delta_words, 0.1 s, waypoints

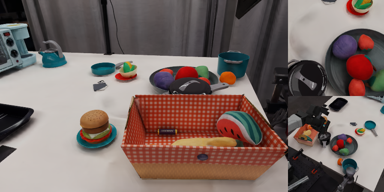R 234 50 493, -61 74 30, 44 1 90, 73. Camera 318, -2 48 88, 100 5 0

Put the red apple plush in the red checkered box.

R left 14 down 38 away 30 tipnear 1 cw 1 tipright 3
